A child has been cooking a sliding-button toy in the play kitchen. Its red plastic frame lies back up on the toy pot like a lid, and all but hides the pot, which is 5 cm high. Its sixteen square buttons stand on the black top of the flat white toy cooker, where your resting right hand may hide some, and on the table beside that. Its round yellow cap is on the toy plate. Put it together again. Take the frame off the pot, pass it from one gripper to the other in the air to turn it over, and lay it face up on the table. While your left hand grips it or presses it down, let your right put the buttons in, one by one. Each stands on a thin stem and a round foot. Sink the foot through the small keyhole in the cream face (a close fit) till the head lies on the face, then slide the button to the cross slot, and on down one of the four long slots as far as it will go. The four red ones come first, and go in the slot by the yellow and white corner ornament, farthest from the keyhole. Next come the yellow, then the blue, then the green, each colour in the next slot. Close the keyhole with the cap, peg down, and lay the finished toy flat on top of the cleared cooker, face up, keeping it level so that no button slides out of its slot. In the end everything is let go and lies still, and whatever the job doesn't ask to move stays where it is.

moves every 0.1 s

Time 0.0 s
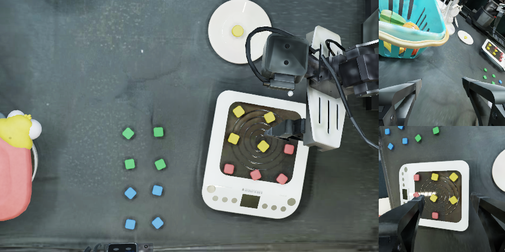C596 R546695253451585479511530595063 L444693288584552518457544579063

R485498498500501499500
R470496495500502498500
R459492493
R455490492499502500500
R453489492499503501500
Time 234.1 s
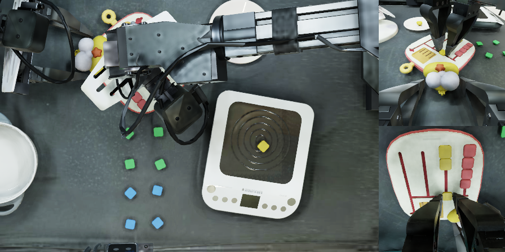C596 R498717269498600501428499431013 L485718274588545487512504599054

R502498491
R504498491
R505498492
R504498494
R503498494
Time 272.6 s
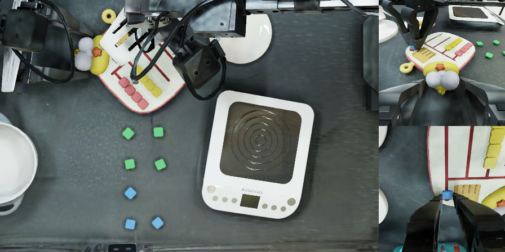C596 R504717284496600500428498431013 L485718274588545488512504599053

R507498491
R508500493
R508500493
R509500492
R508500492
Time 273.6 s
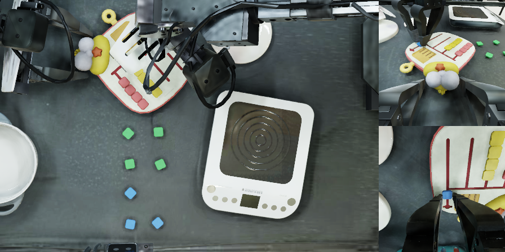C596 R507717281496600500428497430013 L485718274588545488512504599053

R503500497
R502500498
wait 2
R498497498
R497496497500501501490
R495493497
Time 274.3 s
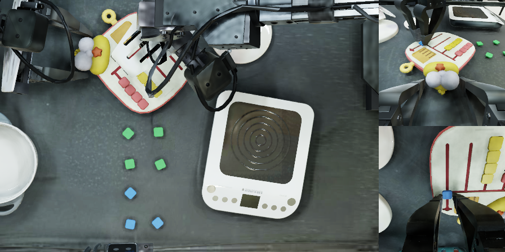C596 R507717280497600500428498431013 L485718274588545488512504599053

R494493498
R494494498
R492494498
R492494496
R492494495
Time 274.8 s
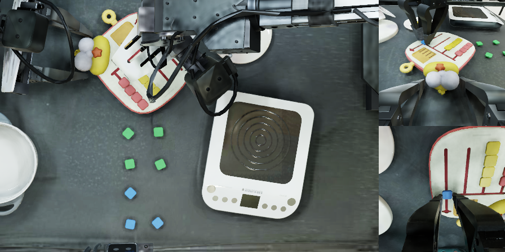C596 R508717279498600500428498431013 L485718274588545487512504599053

R491497494
R491500494500499501490 L501499502
R490501494 L500500502
R490501492
R489500489 L501499503
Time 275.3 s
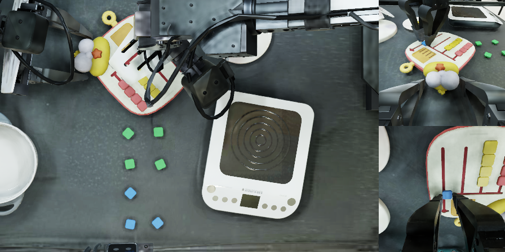C596 R507717277498600501427499431013 L485718274588545487513504599053

R490500490 L501500502
R490500490 L501499502
R490500489 L501500502
R490500490
R489500490 L500500502
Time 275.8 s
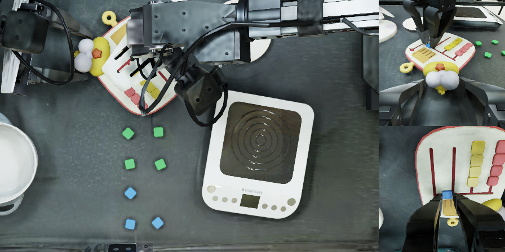C596 R504717275497600501427498431013 L485718274588545487513504599053

R489500489
R490500490
R491500489 L501499502
R491502488
R496500492
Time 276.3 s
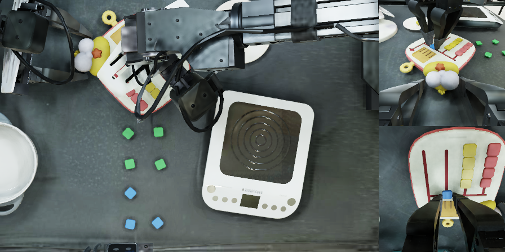C596 R503717274498600501427499431013 L485718274588545487512504599053

R499499492
R501498491
R502498491
R504499492
R505498494
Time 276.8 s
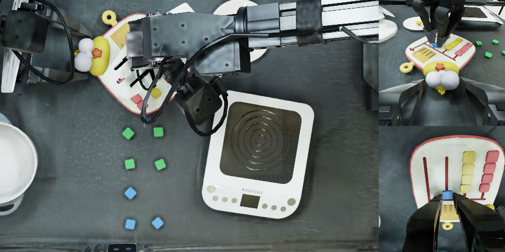C596 R505717272498600501428499431013 L485718274588545487512504599053

R504499496
R503498495
R503498493 L500500498
R503499493 L500499498
R503499493 L500499498
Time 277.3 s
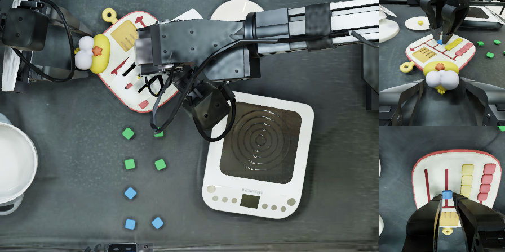C596 R507717270497600501428499431013 L485718275588545488511504599053

R503499494 L500500498
R503499494 L500500498
R503498493 L500500498
R503499493 L501499498
R503499494 L500500498
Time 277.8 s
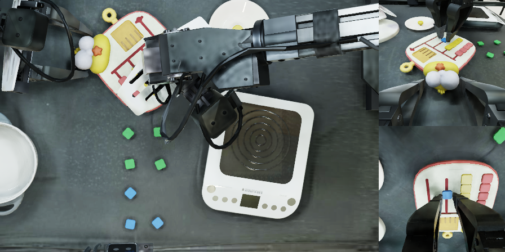C596 R510717268497600501428499430013 L485718275588545488511504599053

R503498494
R504499494 L500500498
R503499494 L500500498
R503499494
R503499495
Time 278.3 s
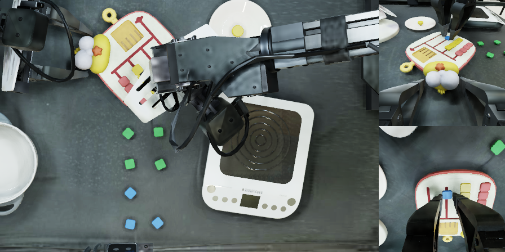C596 R512717265497600500428498431013 L485718275588545488511504599053

R503499495
R503499494
R503499495
R504499495
R503499496
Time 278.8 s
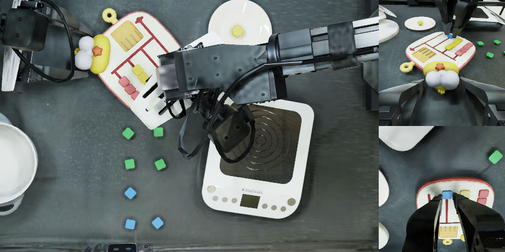C596 R514717263497600500428498431013 L485718274588545488512504599053

R503499495
R502499495
R502499496
R501498496
R501498497
R501499497
R501499497
R501499497
R501499497
R501500498
R501500498
R500499498
R500499498 L499501502
R501500498
R501500498500500500514
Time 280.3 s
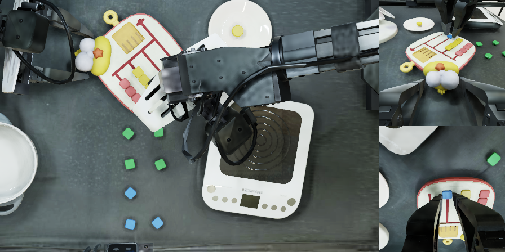C596 R514717263496600501428497431014 L485718274589545487512504599053

R500499498500500500506
hold
R496499504
R496499506
R496499506
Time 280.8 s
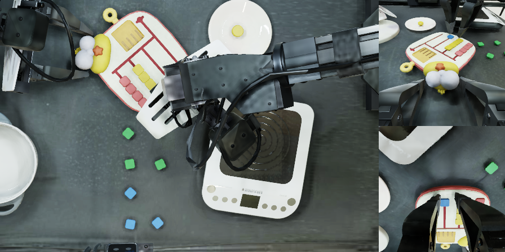C596 R516717261497600500429498430018 L485718275589545488511504599053

R497499506
R496487499500501501513
R495475493500500500513
R490476478499498500508
R486483466500497500500
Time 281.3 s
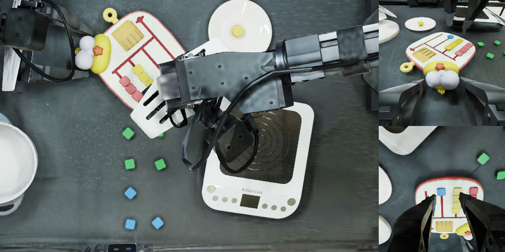C596 R513711259497600500428498431031 L485718275589545488511504599053

R486490461500496500500
R487498458500495499500
R485501459500496499500
R485502459500496498500
R485501457500495499500
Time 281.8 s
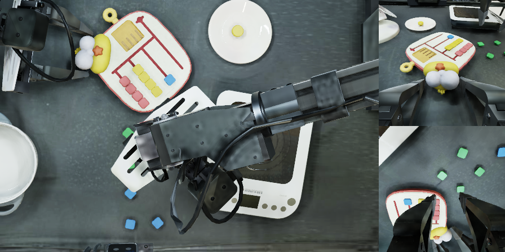C596 R507709243498600500431499428031 L485718275589545488511504599053

R486502457499495499500
R486502458499496499500
R486504458500496498500
R487506460500496498500
R489507464500496499500
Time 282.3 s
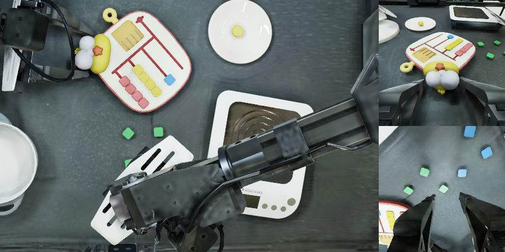C596 R501711227500600500435500424031 L485718275589545488511504599053

R493504474
R496509484
R497513489
R498515490
R498513492
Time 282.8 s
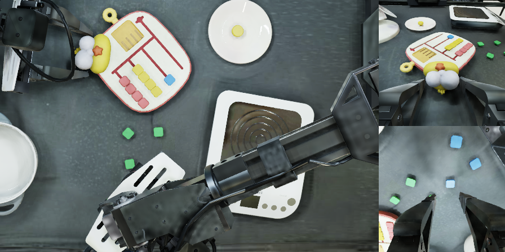C596 R500715222501600500435501424031 L485718275589545488511504599053

R499511492
R500507492
R501507493
R501508494
R501510495
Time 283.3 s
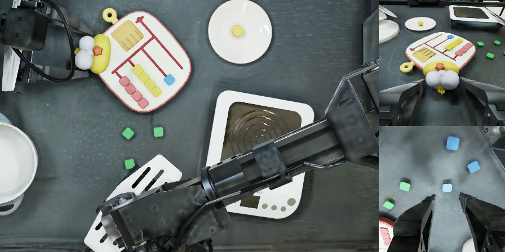C596 R499718221499600500435500424031 L485718275589545488511504599053

R502510495
R503508495
R503505496
R503504496
R504505496
R504504495
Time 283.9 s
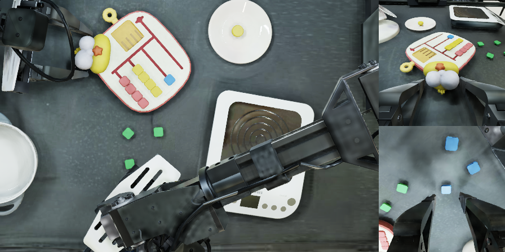C596 R499719221499600500435499424031 L485718275589545488511504599053

R504504495
R504503496
R502501498
hold
hold
hold
hold
R500500500
R500501500
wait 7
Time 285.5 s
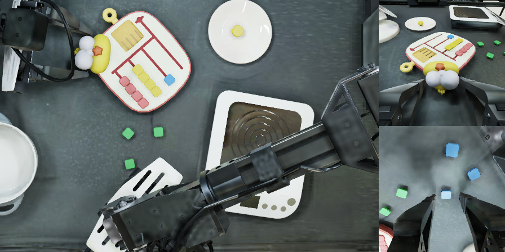C596 R500721220500600500436500423031 L485718275589545488511504599053

R500500500500500500469
R500501500500500500469
R500501500500500500483
R500501500500500500488
R500500500500500500488
R500501500500500500488
R500495500
R500490500
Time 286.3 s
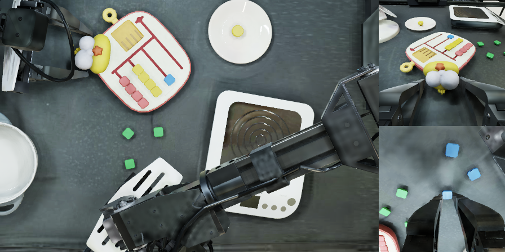C596 R500721220500600500436500423012 L485718275589545488511504599053

R500476505
R500461509
R501462521499501502490
R501470533498502503490
R502481542499504503490
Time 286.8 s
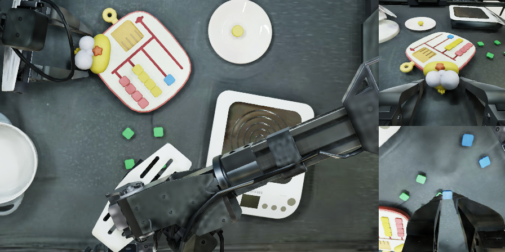C596 R502713227502600501436502424012 L485718275589545488511504599053

R503487544499504503490
R505489543499503503490
R506491543499503502490
R506492543500503502490
R506492544500503502490
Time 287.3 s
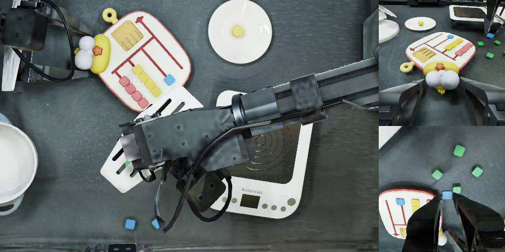C596 R505712246501600500432501426012 L485718275589545488511504599053

R506492543500503503490
R507493544500503503490
R507493544500503503490
R507494544500503502490
R506494544500503502490
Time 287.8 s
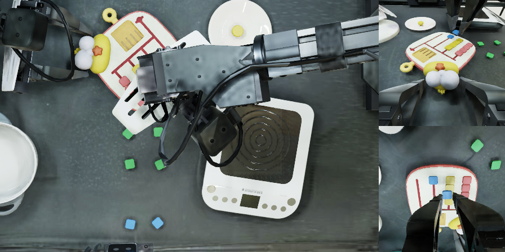C596 R509711264499600500429499429012 L485718275589545488511504599053

R505495542500503502490
R504496537500503502490
R503496528
R498498522
R493499517
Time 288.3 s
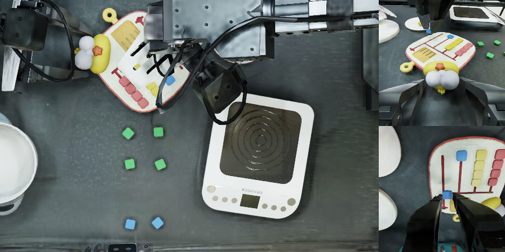C596 R510711277498600501428499431012 L485718275589545488511504599053

R491500514
R490501512
R491501510
R491501509
R491502508
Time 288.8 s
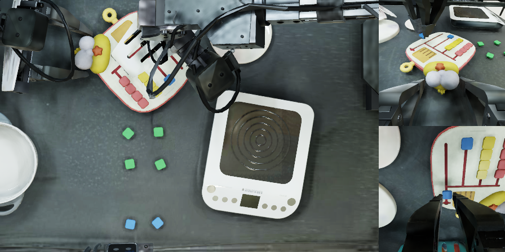C596 R508712280498600500428499431012 L485718275589545488511504599053

R492503508
R492503509
R492502507
R494500506
R494498505
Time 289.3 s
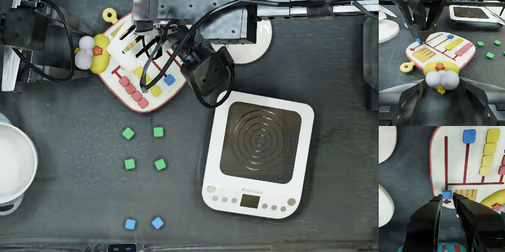C596 R506714281498600500428499431012 L485718275589545488511504599053

R496498504
R496498504
R496498504
R497499503
R498499502
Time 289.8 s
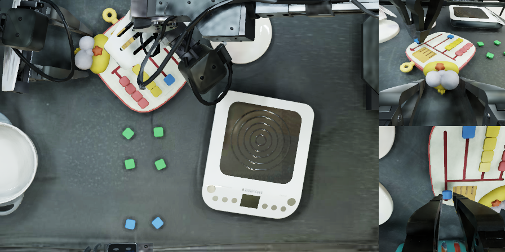C596 R505714282497600500427498431012 L485718275589545488511504599053

hold
hold
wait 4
R499501502
R497502504
R498502505
